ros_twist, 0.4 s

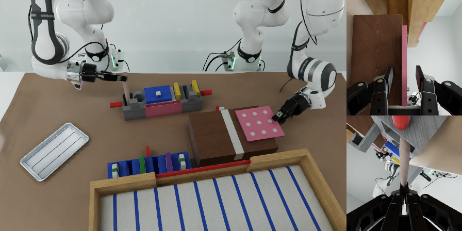R 316 -216 139, -1 97 -25, -78 -17 -60, 5. L 514 381 101, 57 -82 -1, 0 -1 100, 40. Camera 1060 -13 860, -60 1 -80, 1 100 0

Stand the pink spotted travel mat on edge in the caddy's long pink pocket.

right_twist: {linear: {x: 0.073, y: -0.091, z: 0.068}, angular: {x: -0.49, y: -0.09, z: 0.02}}
right_gripper: {position: 0.000}
left_twist: {linear: {x: 0.000, y: 0.000, z: 0.000}, angular: {x: 0.00, y: 0.00, z: 0.00}}
left_gripper: {position: 0.040}
